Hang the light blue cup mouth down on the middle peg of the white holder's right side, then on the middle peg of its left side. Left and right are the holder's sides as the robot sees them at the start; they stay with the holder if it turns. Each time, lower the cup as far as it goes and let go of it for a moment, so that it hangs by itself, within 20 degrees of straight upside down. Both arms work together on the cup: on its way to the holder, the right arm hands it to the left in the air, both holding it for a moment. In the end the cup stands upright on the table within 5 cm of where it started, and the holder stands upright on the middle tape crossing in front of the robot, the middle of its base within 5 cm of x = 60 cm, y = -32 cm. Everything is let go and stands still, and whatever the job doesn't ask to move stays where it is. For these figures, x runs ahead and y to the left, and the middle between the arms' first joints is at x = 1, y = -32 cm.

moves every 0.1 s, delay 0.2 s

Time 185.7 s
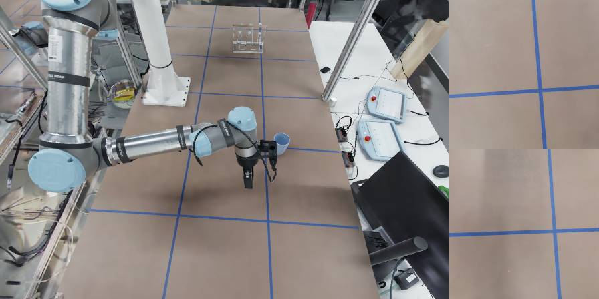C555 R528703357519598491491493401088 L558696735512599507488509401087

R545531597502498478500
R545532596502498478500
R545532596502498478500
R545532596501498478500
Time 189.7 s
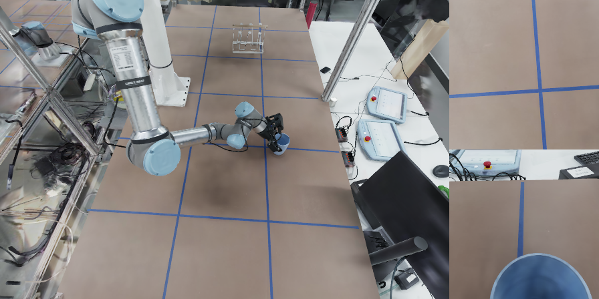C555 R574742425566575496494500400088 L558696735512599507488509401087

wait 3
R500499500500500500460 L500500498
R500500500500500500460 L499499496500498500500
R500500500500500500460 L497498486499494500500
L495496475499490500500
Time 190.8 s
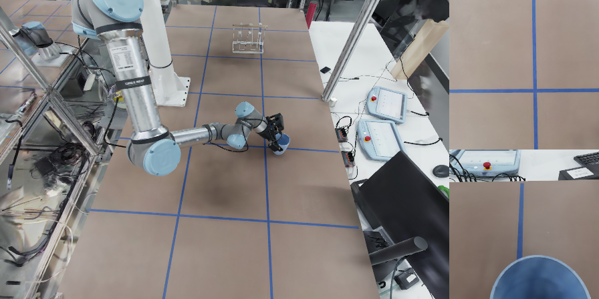C555 R574742424567575496494500400075 L557695730512599507496508400087

R500480500 L483487414496464502500
R500468500 L483486411496463501500
R499457503501501500490 L482486409496463501500
R497449505502501501490 L482486409496462501500
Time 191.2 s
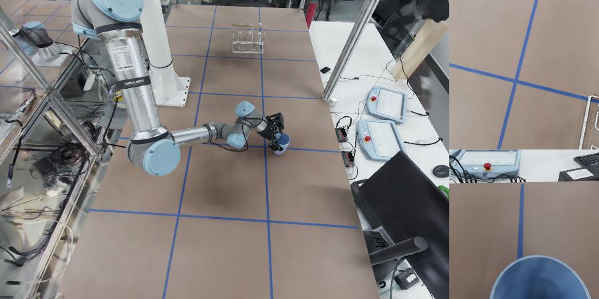C555 R574740424567575496494500400075 L553693712508599507523505403087

R491451520509502503490 L482486408496462502500
R486456533515503505490 L482486408496462502500
R478460554525504508490 L482486408496462502500
R471463571533505511490 L481486408496462502500
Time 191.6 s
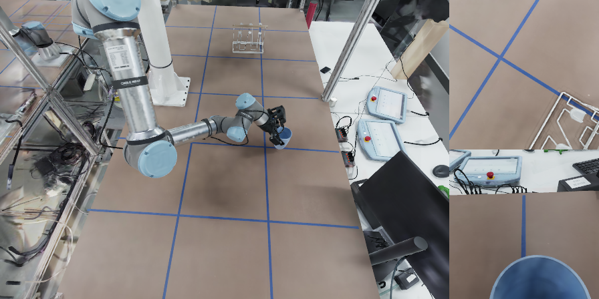C555 R573729426566575498493503400075 L550689690505600506552502414087

R466464585540506513490 L481486408496462501500
R462464594544507514490 L481486408496462501500
R460463599546507515490 L481486408494465501500
R459462601547507516490 L481486409492467501500
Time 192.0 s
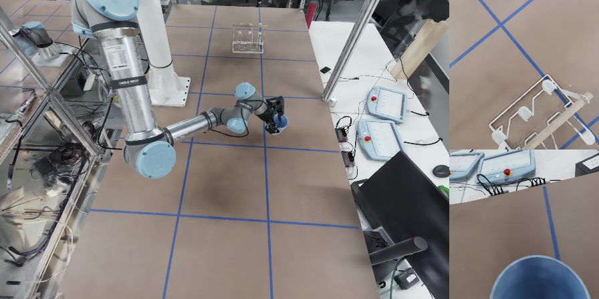C555 R566719444559579518487531406075 L545686665502600503579501438087

R458463603547506516490 L480486411486474501500
R457463603547506516490 L480486413481480501500
R457463603547506516490 L479486416475488499500
R458464602547506516490 L479486418470493498500
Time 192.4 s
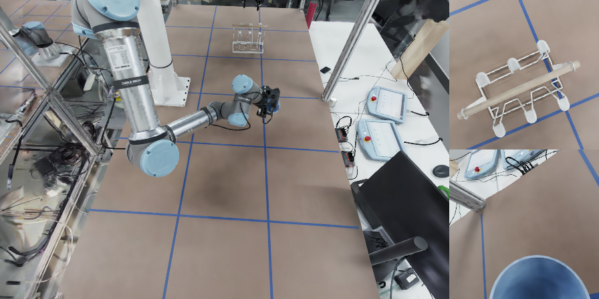C555 R558711465552575542477559423075 L541683646501600497591498458087

R458463602548507517490 L478486420466498497500
R458463602548507517490 L477486421464500496500
R458462602548507517490 L476486423463502496500
R458462602548507517490 L475485424463503496500
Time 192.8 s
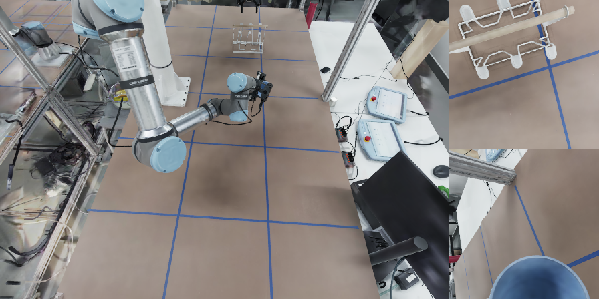C555 R548702490546560566464580452075 L537680626505596474594487468087

R458463600547506516490 L475485424463503496500
R459463599547506516490 L475485425462503496500
R463467588542506514490 L475485425462503496500
R467470578538505513490 L476484425462503496500
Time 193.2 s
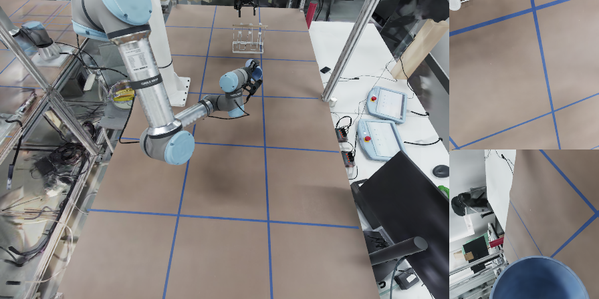C555 R537692517544533584450586493075 L532676604509582443592471473087

R475478558528504510490 L476484426463503496500
R482484541520503507490 L477484427463503496500
R488491525512501505490 L480485437468502496500
R493495514507501503490 L483487445472502497500
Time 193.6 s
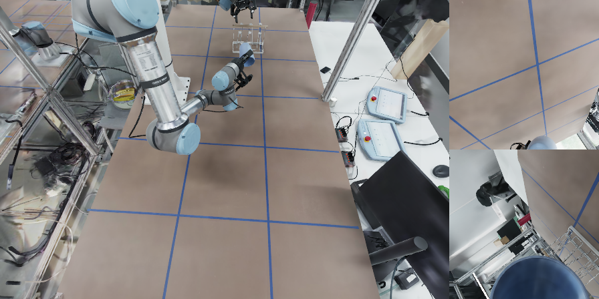C555 R530686533545513588442580517075 L528673589510563423590461480087

R495498507504500502490 L487490461480501498500
R497500504 L491493473486501499500
R498500502 L494496484492501499500
R498501502 L497498491495500500500
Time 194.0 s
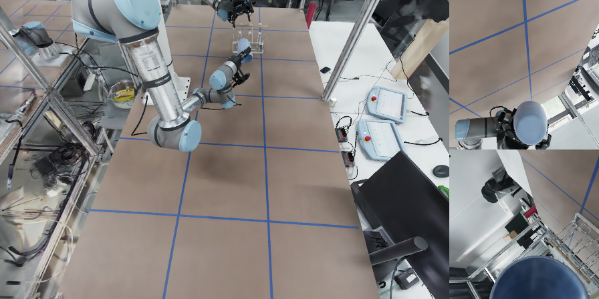C555 R528684538545508589440576524075 L524670575510543410588455489087

R499501502 L498499495
L499500498
hold
hold
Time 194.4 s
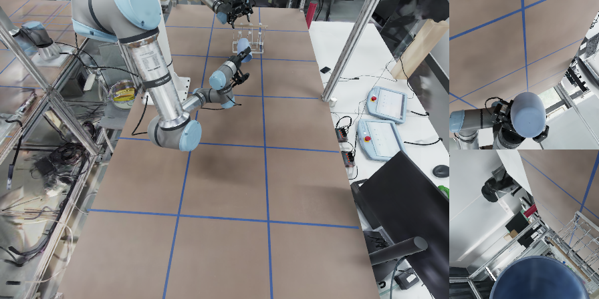C555 R528684538545507589439576524075 L523669572510538408588454491087

hold
hold
hold
hold
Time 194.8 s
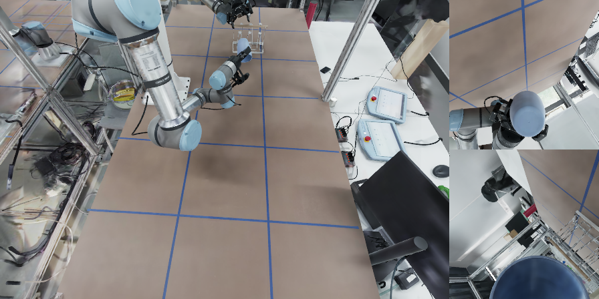C555 R528684538545507589439576524075 L522669572510537408588454492087

L500501498
L500501497
L501505489
L502508482
L503513471501501499500
L504516462
L505520454
L505522449
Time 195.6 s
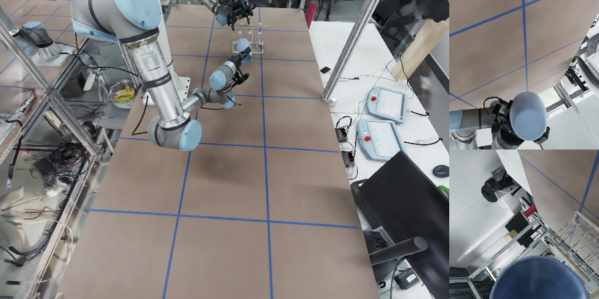C555 R528684538545508589439576524075 L523671568510537408588454491087

L505523447
L505523446
L504521451501501500500
L504518456
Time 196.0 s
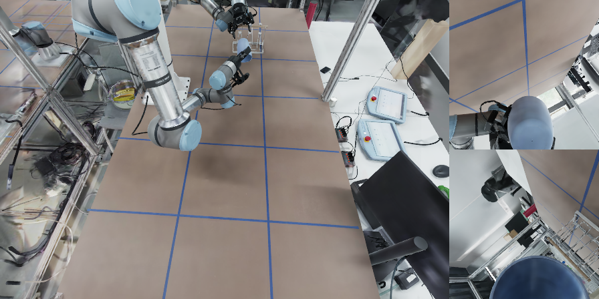C555 R528684538545508589439576524075 L524676557510538408588454491087

L503513467
L502509477
L501505486
L500503492
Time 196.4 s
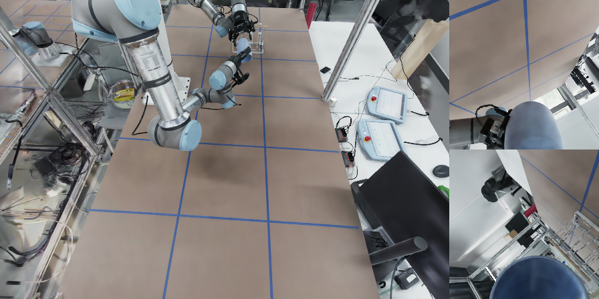C555 R528684538545508589439576524075 L525680546509538408588454490087

L500501496
L500501498
hold
hold
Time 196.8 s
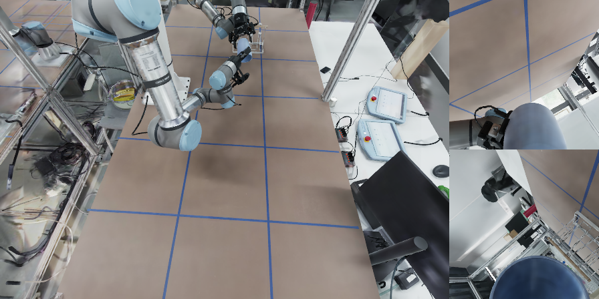C555 R528684538545508589439576524075 L525681544509538408588454490087

hold
L500499500500500500460
L500499500500500500460
L500499500500500500460
hold
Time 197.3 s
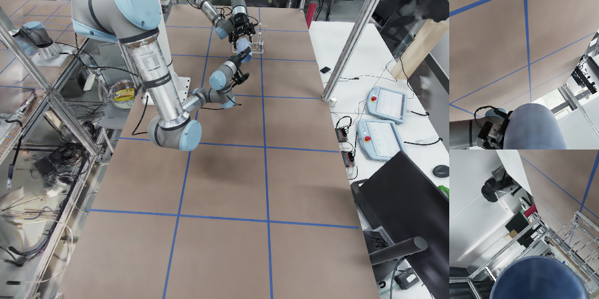C555 R528684538545508589439576524075 L525682543509539408588454489087

L500499500500500500460
L498500500500500501460
L498500500500500501460
L498500500500500501460
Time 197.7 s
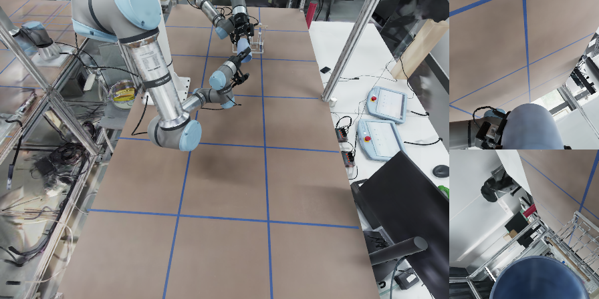C555 R528685538545508589439576524075 L526681543510538408588454490062

hold
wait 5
R500499500500500499514
R500499500500500499513
R500499500500500499513
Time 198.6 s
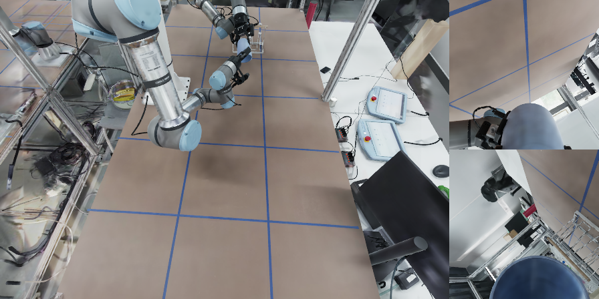C555 R528684538545508589439576524075 L526681543510539408588454490062

R500499500500500500513
R500500500500500500509 L500500502
L502500505
L508501515
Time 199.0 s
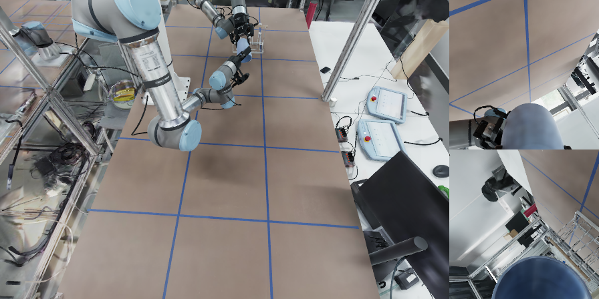C555 R528684538545507589440576524088 L525681543509539408588454490062

L514502526
L521504539
L525505548
L524505556505499501490
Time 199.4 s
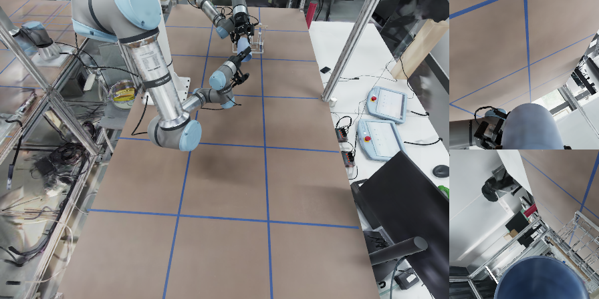C555 R528684538545507589440576524088 L527681546509538408588455490062

L523505561509497502490
L520506571517495505490
L517506580524493506490
L515506589530491508490
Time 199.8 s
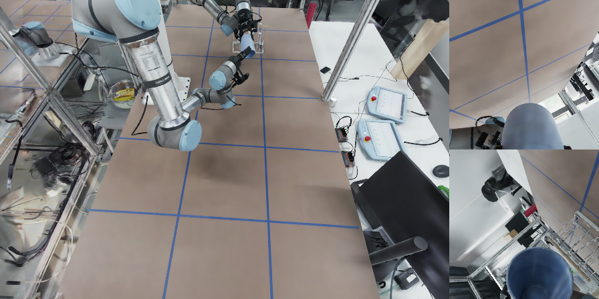C555 R528684538545507589440576524088 L532683558509542410589456489062

L514507597534490509490
L513507602536489510490
L512507605537489511490
L512506607538489512490
